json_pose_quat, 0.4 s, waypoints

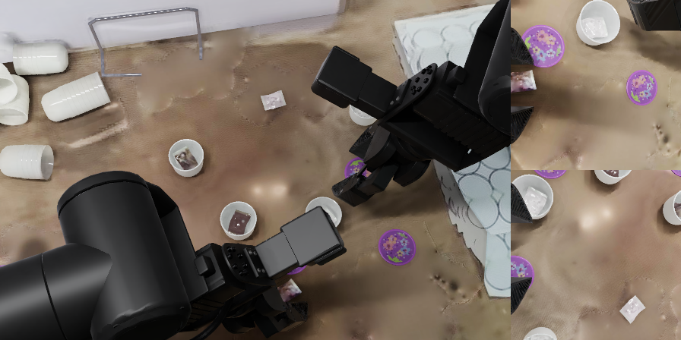R 451 -123 58, 18 26 -95, 80 -60 -1, 53. L 320 -12 31, 10 -42 -90, -97 -23 0, 43. Camera 157 61 828, 38 -8 -92, -19 -98 0
{"right": {"position": [0.451, -0.123, 0.058], "rotation": [0.076, -0.883, -0.442, -0.141], "gripper": 0.053}, "left": {"position": [0.320, -0.012, 0.031], "rotation": [0.138, 0.765, -0.604, 0.176], "gripper": 0.043}}

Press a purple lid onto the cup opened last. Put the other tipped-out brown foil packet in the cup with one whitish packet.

{"right": {"position": [0.465, -0.144, 0.010], "rotation": [0.093, -0.816, -0.552, -0.144], "gripper": 0.055}, "left": {"position": [0.320, -0.013, 0.017], "rotation": [0.138, 0.763, -0.607, 0.174], "gripper": 0.041}}
